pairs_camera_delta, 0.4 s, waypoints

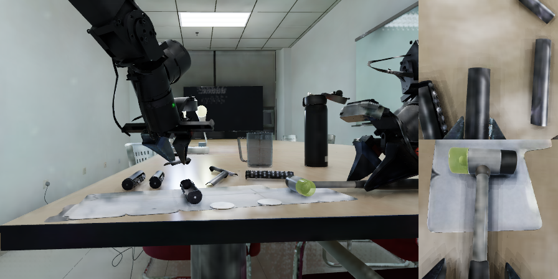R 252 67 442, -71 70 -6, -9 -1 100, 42. L -62 39 526, 19 78 60, 96 0 -29, 17. Camera 97, -1 -100 -2

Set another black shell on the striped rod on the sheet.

R: position x=+0 y=+1 z=+0 rotation rx=+0.2 ry=-0.1 rz=-0.1 grip=-1 | L: position x=+3 y=-5 z=-91 rotation rx=-1.6 ry=-18.2 rz=+1.2 grip=-17
